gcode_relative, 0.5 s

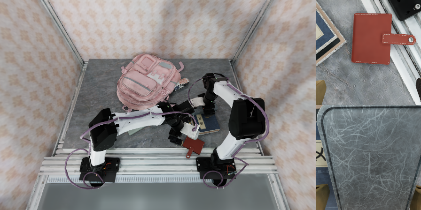R 311 -279 49, 1 -1 -100, 99 16 1, 81. L 133 -139 100, -15 -45 -88, -89 44 -7, 97. Camera -114 0 849, 49 0 -87, -1 -100 0

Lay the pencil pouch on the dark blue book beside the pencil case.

T1 G91 G1 X4.3 Y0.3 Z31.0 A0.8 B-5.9 C-0.8 S81.1
T2 G91 G1 X-0.7 Y-0.9 Z0.6 A-0.2 B0.1 C0.0 S97.1
